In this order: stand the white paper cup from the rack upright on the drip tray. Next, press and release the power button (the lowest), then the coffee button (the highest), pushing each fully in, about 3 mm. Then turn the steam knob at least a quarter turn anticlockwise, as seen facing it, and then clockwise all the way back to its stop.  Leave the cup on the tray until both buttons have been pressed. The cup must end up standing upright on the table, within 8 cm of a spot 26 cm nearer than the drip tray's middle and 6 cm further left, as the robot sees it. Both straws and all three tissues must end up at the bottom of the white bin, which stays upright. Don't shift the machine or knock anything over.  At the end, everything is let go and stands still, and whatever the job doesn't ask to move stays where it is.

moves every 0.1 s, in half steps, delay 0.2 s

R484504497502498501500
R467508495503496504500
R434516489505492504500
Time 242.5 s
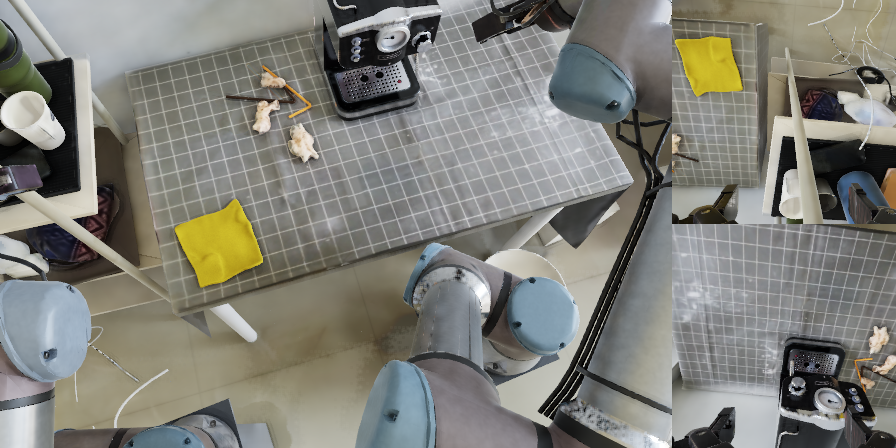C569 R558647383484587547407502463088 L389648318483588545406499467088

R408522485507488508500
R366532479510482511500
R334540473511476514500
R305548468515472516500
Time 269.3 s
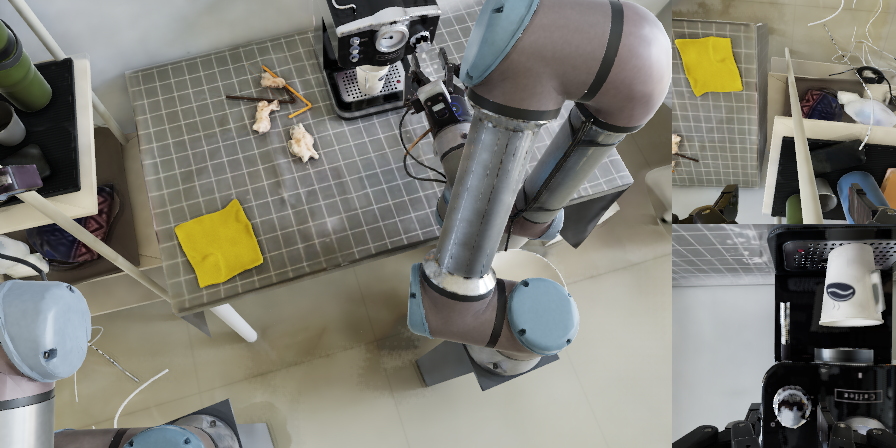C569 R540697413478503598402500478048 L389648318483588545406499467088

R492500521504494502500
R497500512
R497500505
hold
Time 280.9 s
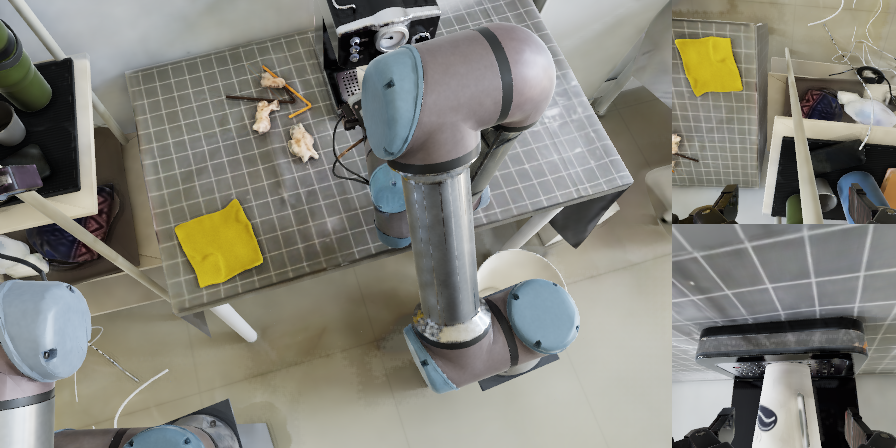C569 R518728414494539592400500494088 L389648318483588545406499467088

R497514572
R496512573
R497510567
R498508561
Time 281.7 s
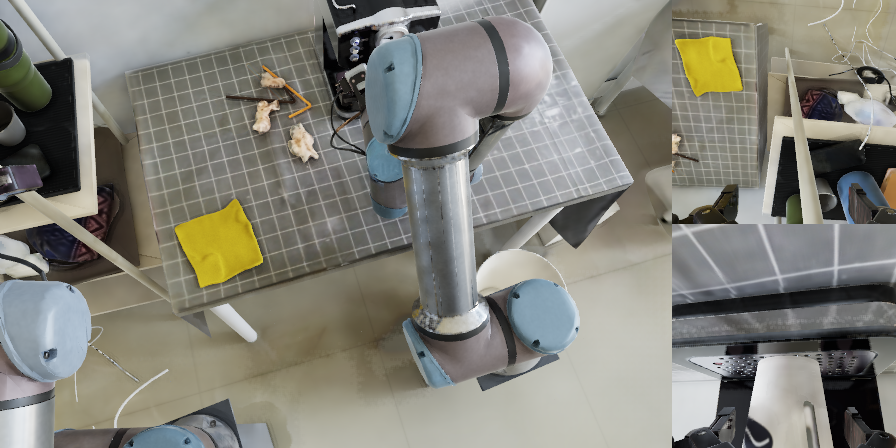C569 R517731430494539592400500494088 L389648318483588545406499467088

hold
hold
hold
hold
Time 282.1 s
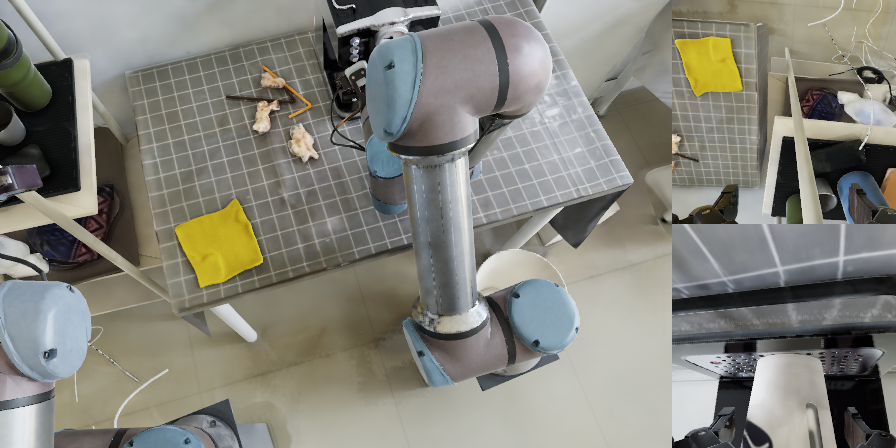C569 R517732431494539592400500494088 L389648318483588545406499467088

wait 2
R501498498500500500460
R501498498500500500460
R500498500500500500460
hold
R499498502500500500460
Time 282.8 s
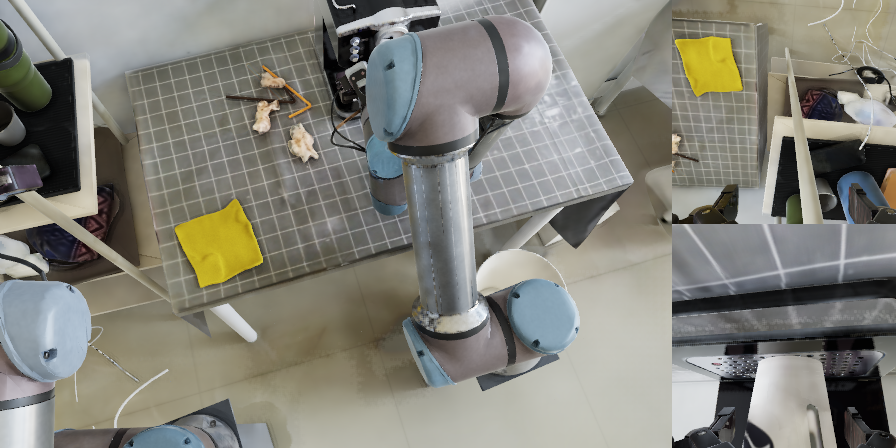C569 R517732431495540592400500494082 L389648318483588545406499467088

R499498502500500500460
R499500502500500500460
R500500500500500500460
hold
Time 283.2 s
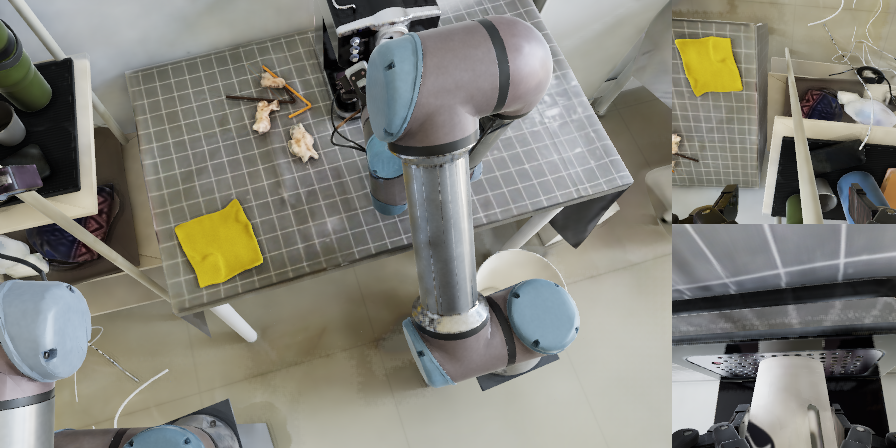C569 R517732431495540592400500494067 L389648318483588545406499467088

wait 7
R501490494
R500482487
R503480457
R504482427
R507488382
R511492346499502502490
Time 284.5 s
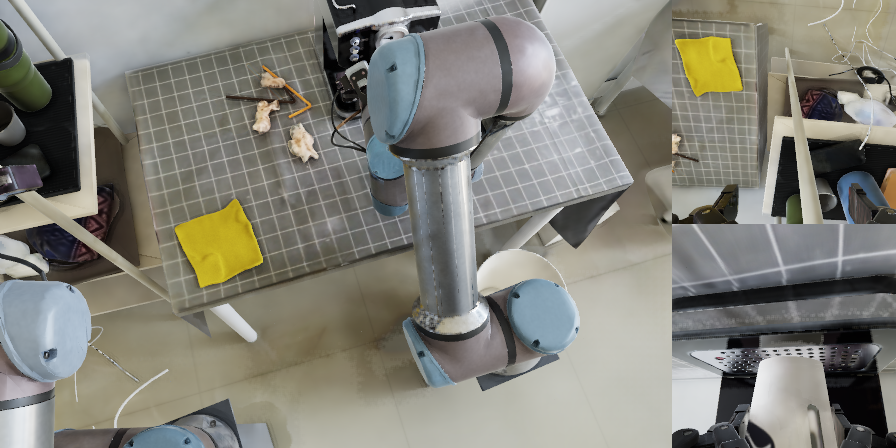C569 R517730429495540592400500494067 L389648318483588545406499467088

R519500314499514502490
R528506294500524500490
R541516283502542501490
R551526279502554501490
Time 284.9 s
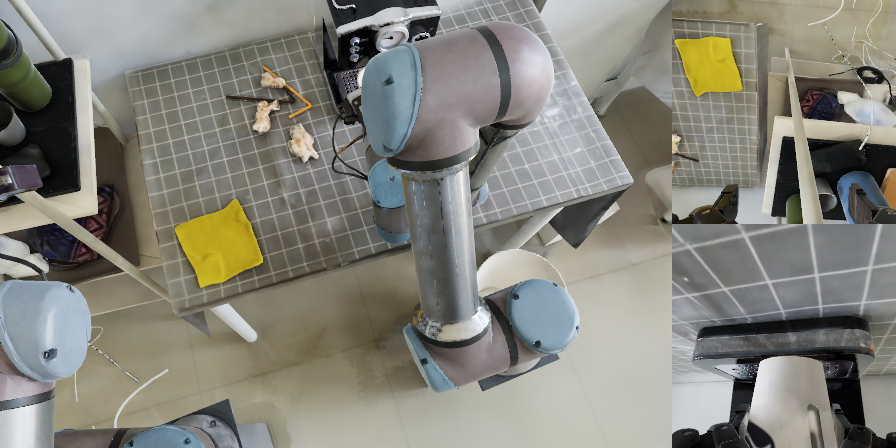C569 R519729412496540592400500496067 L389648318483588545406499467088

R556530292500560500490
R556532305502560501490
R546540347501550498490
R538548383504538497490
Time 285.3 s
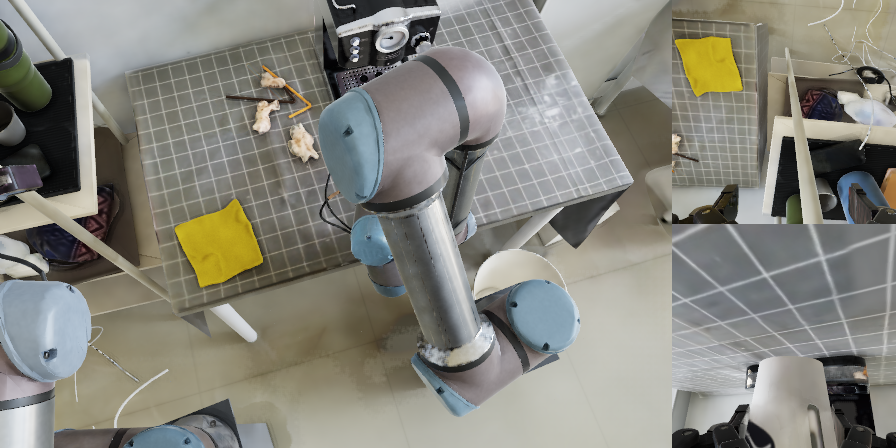C569 R524732386515540590401499516067 L389648318483588545406499467088

R524546425504524497490
R514544456503514499490
R507532477501506498490
R503520488
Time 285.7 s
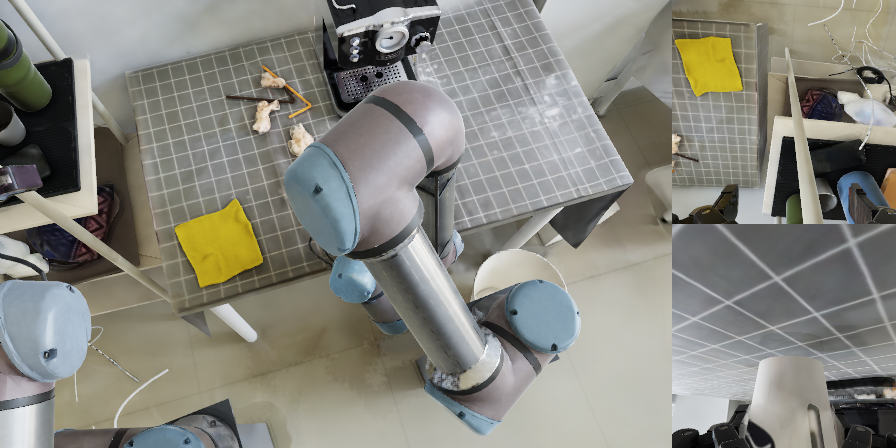C569 R528737372530540587405499533067 L389648318483588545406499467088

R501512494
R501506498
hold
hold
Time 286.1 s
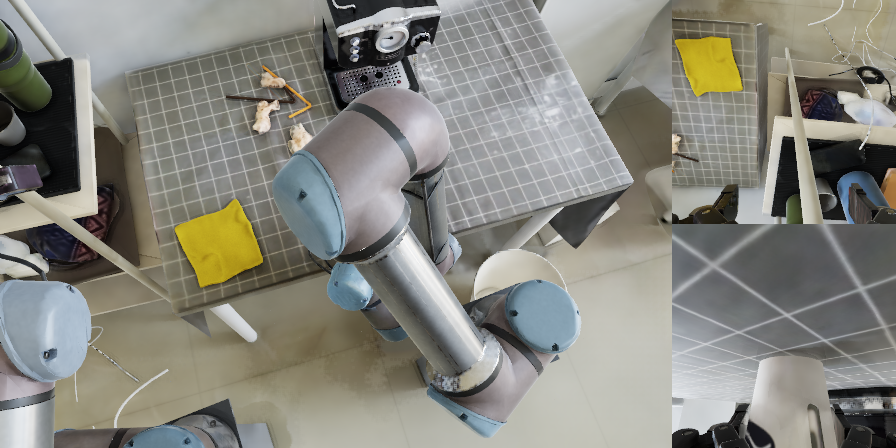C569 R529740369532539586406500535067 L389648318483588545406499467088

hold
hold
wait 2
R498500499500500500521
R498500499500500500521
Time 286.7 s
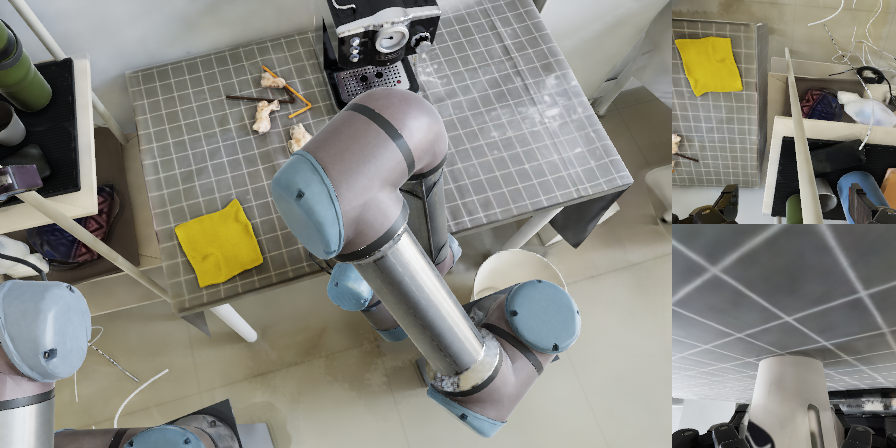C569 R529741369532539586406500535067 L389648318483588545406499467088

R499500497500500500521
R499500497500500500521
R496494489500500500518
R493490481
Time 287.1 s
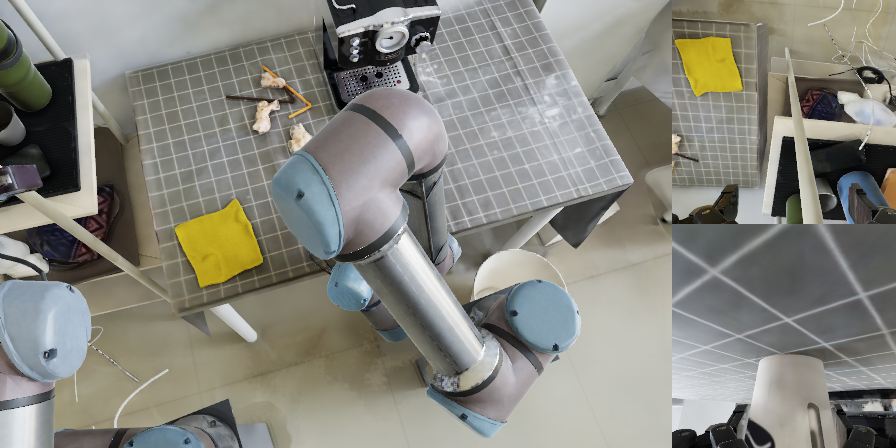C569 R529741369532539586406500535078 L389648318483588545406499467088

R484476455
R476464433
R462440420497498501500
R452420415493496501500
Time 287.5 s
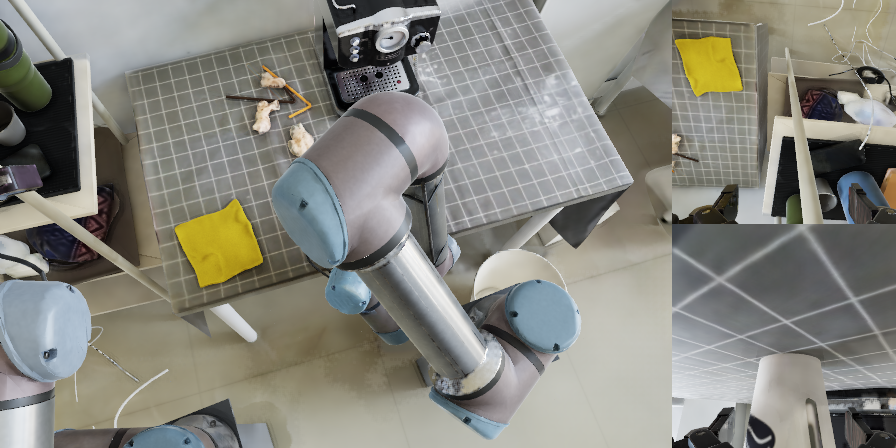C569 R528740366532539586406500535088 L389648318483588545406499467088

R440394445485490499500
R432372475476484500500
R420386515461472499500
R404404548447464499500
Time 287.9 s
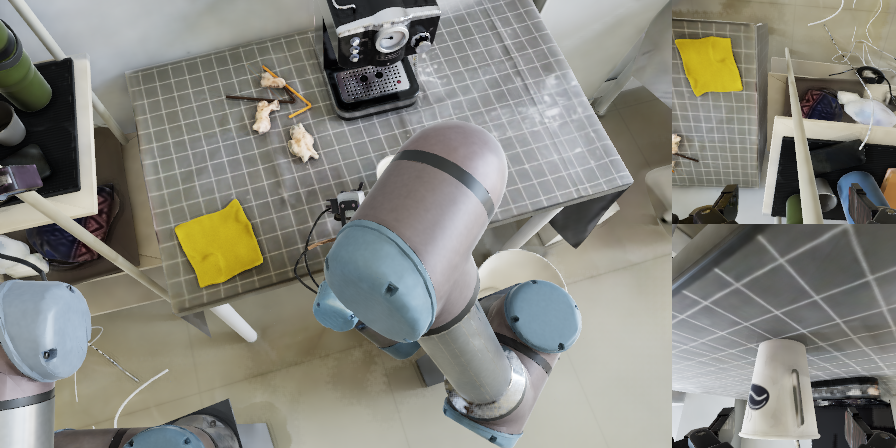C569 R522731358531542585406501533088 L389648318483588545406499467088

R394448576434454500500
R385486594424446502500
R379518607418442501500
R376538614415438502500
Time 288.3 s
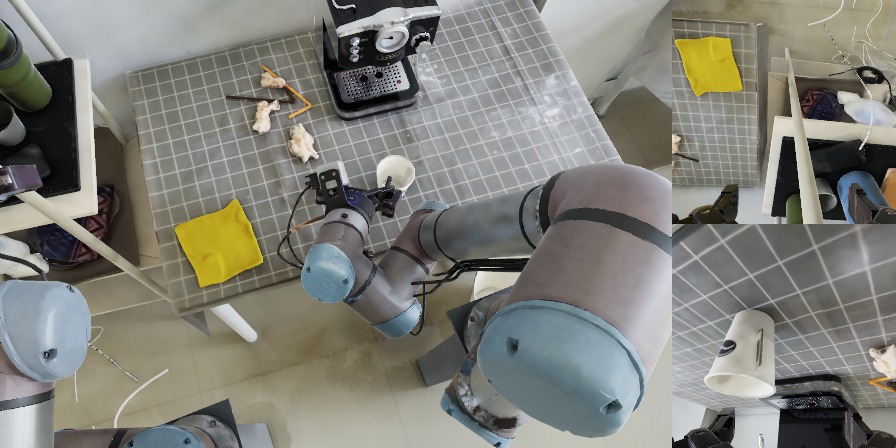C569 R511720362520559578402507520088 L389648318483588545406499467088

R377548615415438502500
R380552614415440502500
R392550602423446504500
R406546591430452503500
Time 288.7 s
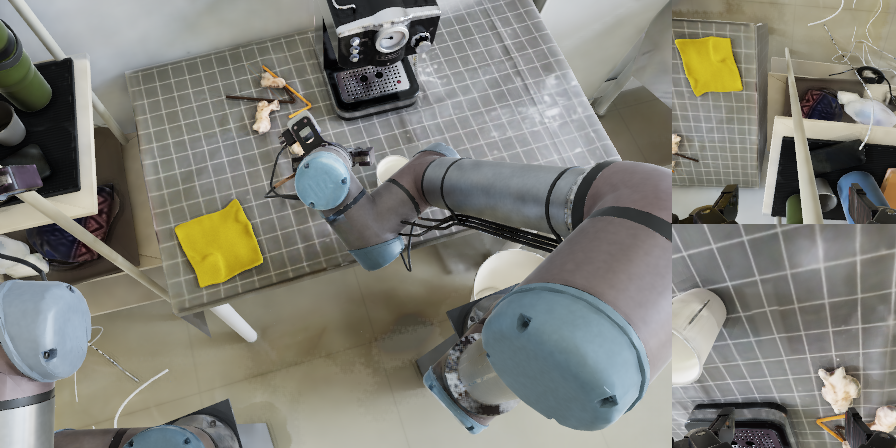C569 R496725375504583555401510492088 L389648318483588545406499467088

R429536571445464503500
R446528554460472501500
R466518535475482501500
R481510522486490502500
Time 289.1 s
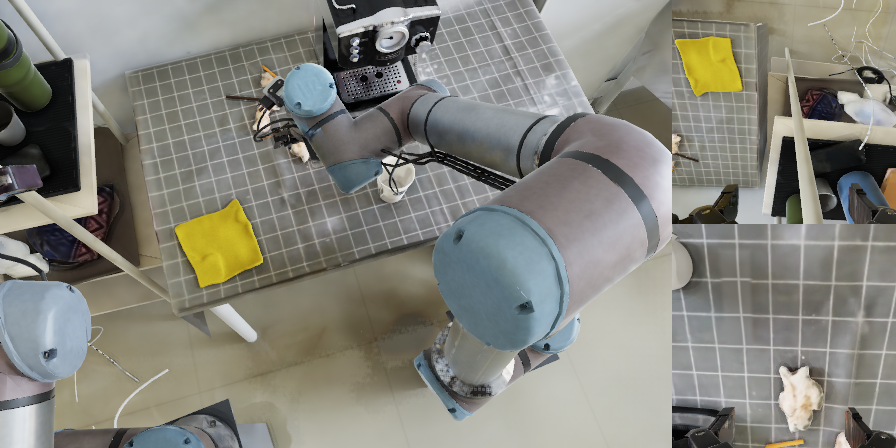C569 R484730386494596528405503470088 L389648318483588545406499467088

R490506513493496501500
R497504507
R498502504
hold
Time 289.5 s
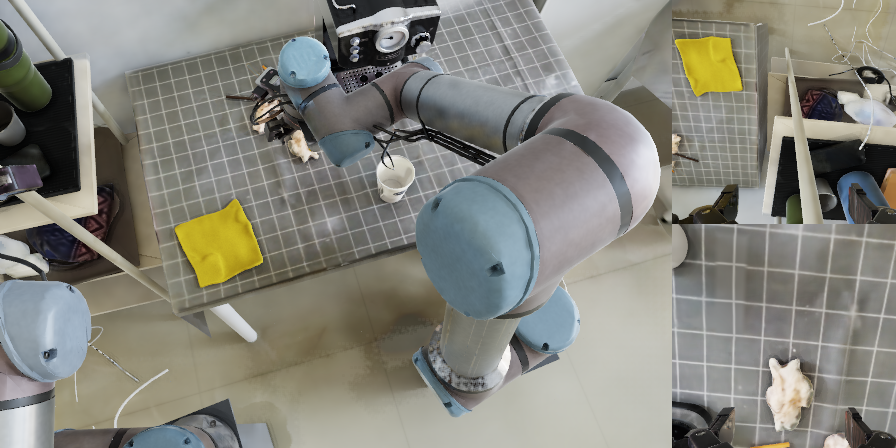C569 R481732389493598520407500464088 L389648318483588545406499467088

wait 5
R498514504500500500492
R497526507500498500492
R491558514500498500492
R487586518
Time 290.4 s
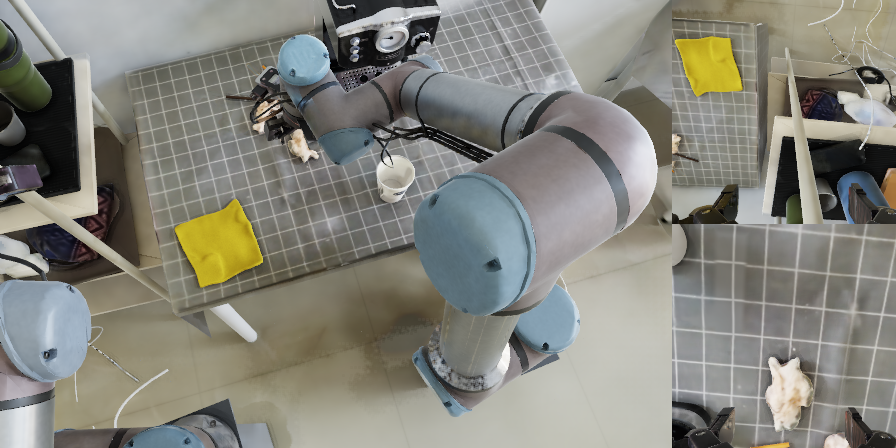C569 R480732390493598519407500464088 L389648318483588545406499467088

R489600519
R490604517
R492590512
R497574507
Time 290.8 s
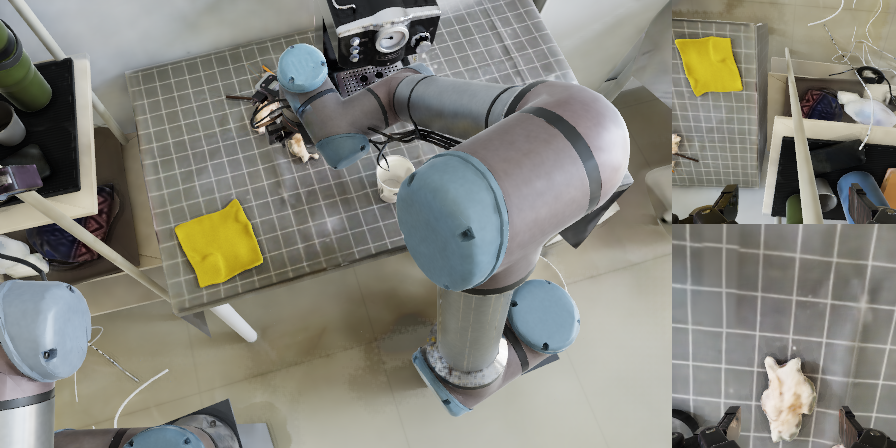C569 R479741392492598519407500464080 L389648318483588545406499467088

R498552504
R499532502
R500518500
R501510498
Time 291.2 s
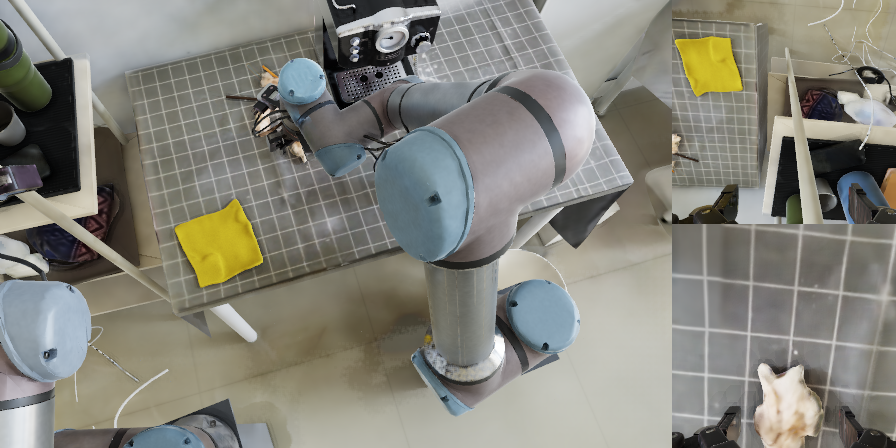C569 R478750393492598519407500464080 L389648318483588545406499467088

R501506498
hold
hold
hold
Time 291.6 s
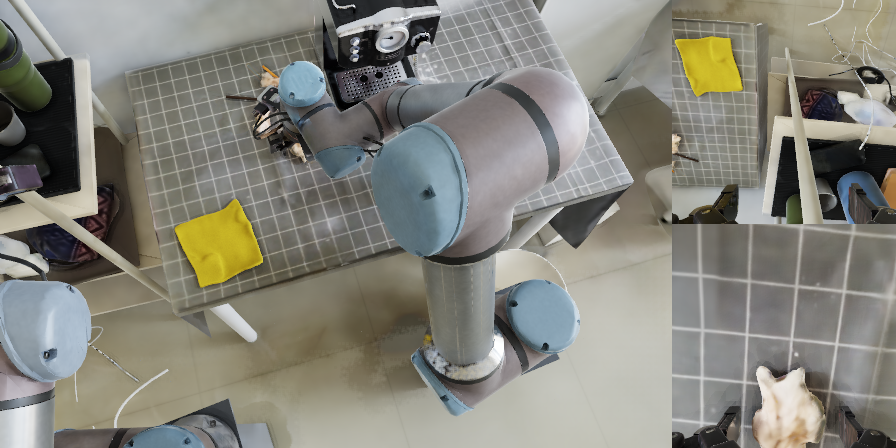C569 R478752393492598519407500464080 L389648318483588545406499467088

hold
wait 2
R500498500500500500460
R500498500500500500460
R500498500500500500460
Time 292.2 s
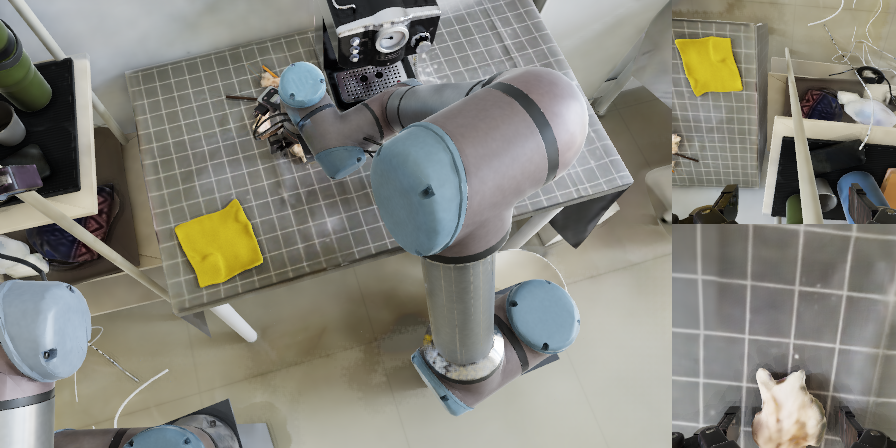C569 R478752393492598519407500464080 L389648318483588545406499467088

hold
R500498500500500500460
R502500501500500500460
R500500500
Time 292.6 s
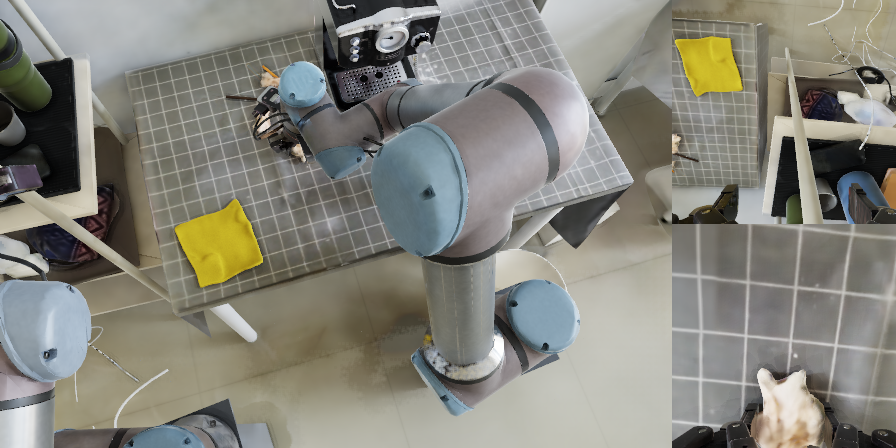C569 R478752393492598519407500464051 L389648318483588545406499467088

hold
hold
R500500500500500500514
R501488498500500500531
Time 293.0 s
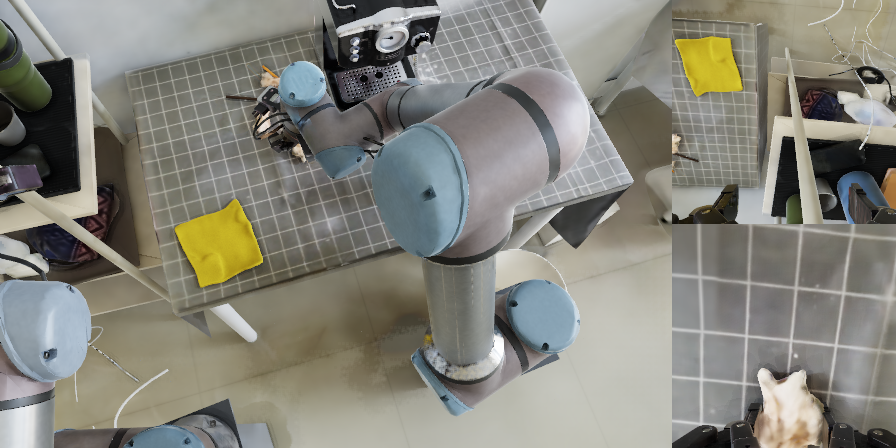C569 R478752393492598519407500464049 L389648318483588545406499467088

R503476495500500500531
R505448489500500500531
R507420486500500500530
R507402481500500500514
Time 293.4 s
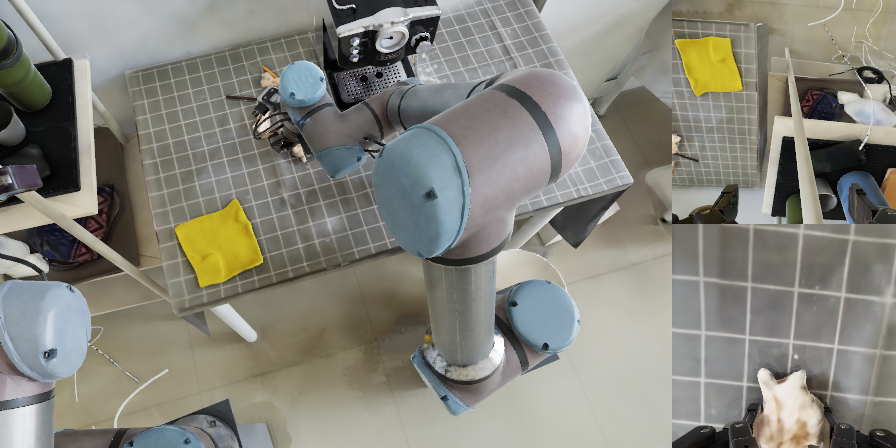C569 R478751393492598519407500464059 L389648318483588545406499467088

R508392479
R506404483
R502422486
R502446490
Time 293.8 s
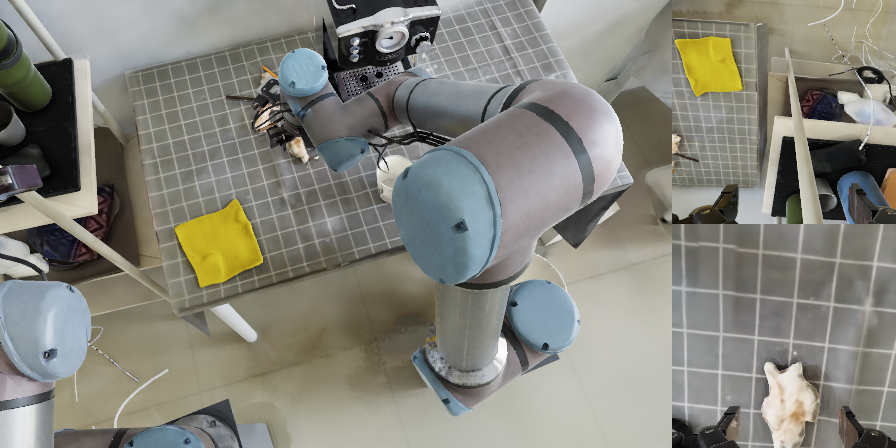C569 R479742391492598519407500464081 L389648318483588545406499467088

R501466494
R499480497
R498488499
R498492499
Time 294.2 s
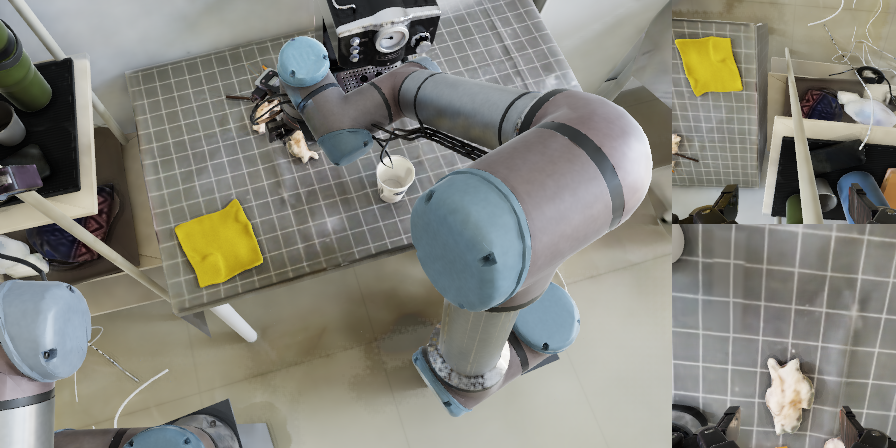C569 R480733389492598518407500464081 L389648318483588545406499467088

R497496501
hold
hold
hold
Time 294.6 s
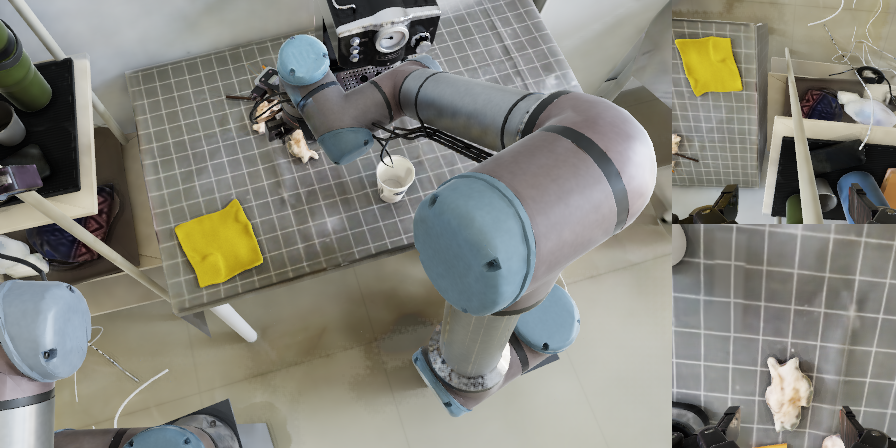C569 R480732389492598519407500464081 L389648318483588545406499467088

hold
R498514504500506500500
R497528505500512500500
R492560512500524500500
R490588517501534498500
R490600517501532498500
R492604516500526500500
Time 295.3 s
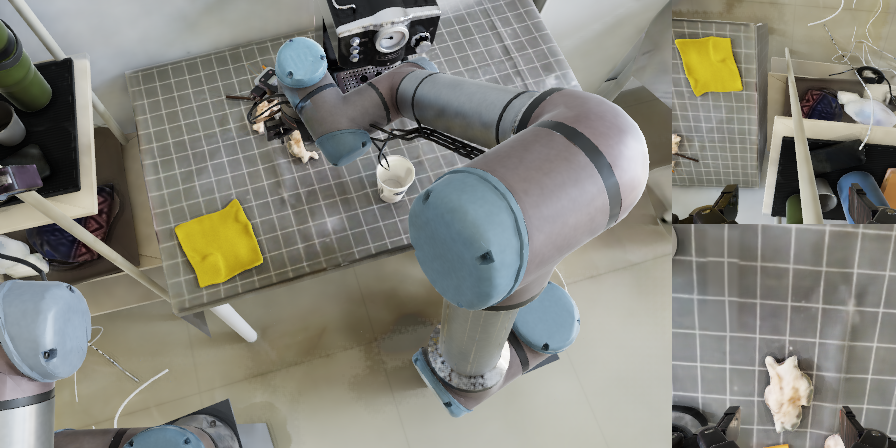C569 R479735390493598520405500468081 L389648318483588545406499467088

R494590513500518500500
R498574510500510500500
R500554504
R502534501
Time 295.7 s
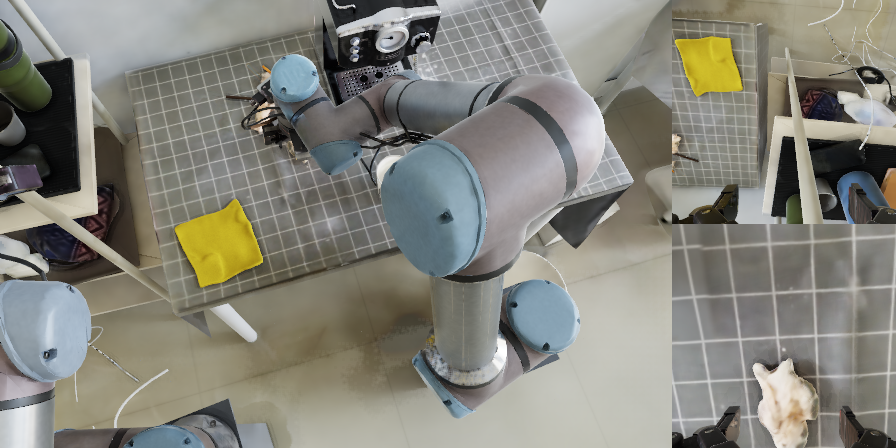C569 R478746393495598521402500479081 L389648318483588545406499467088

R503520499
R502512496
R502508496
R502506496
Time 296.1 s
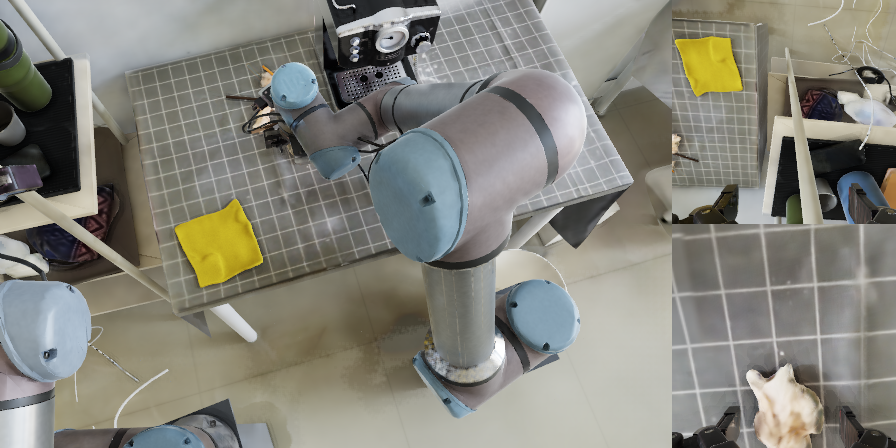C569 R478751393496598521402500481081 L389648318483588545406499467088

R502506496
R501504498
hold
hold
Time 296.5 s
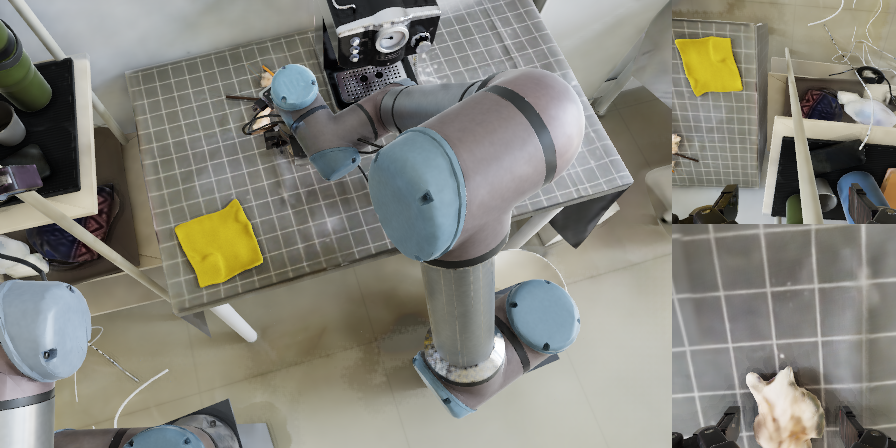C569 R478752393496598521402500481081 L389648318483588545406499467088

hold
hold
R500498500500500500460
R500498500500500500460
R500498500500500500460
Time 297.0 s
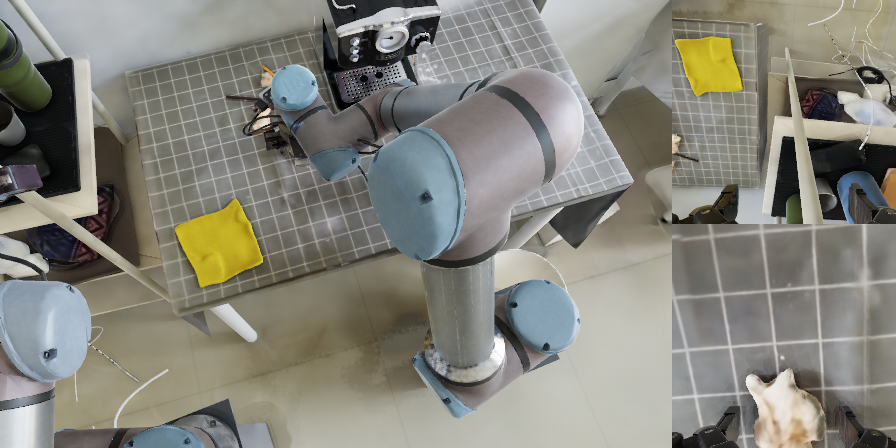C569 R478752393496598520402500481081 L389648318483588545406499467088

hold
R500498500500500500460
R502500501500500500460
R502502501498500499460
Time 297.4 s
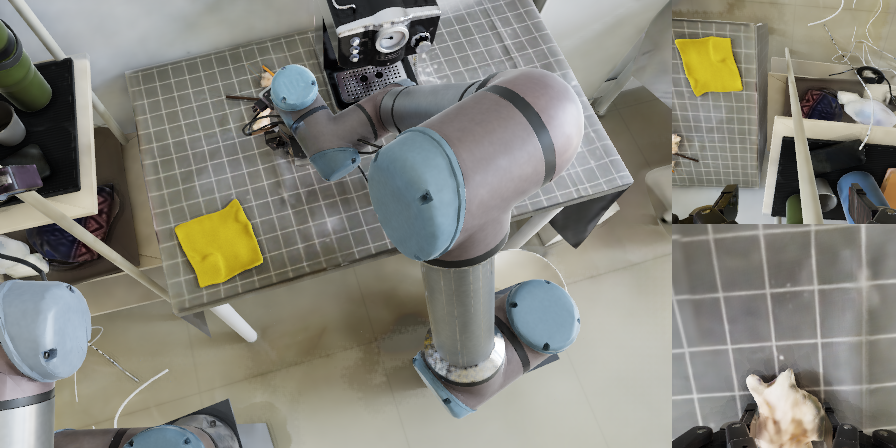C569 R478752393496598520402500481054 L389648318483588545406499467088

R502502501498500499460
R502502501498500499460
hold
hold
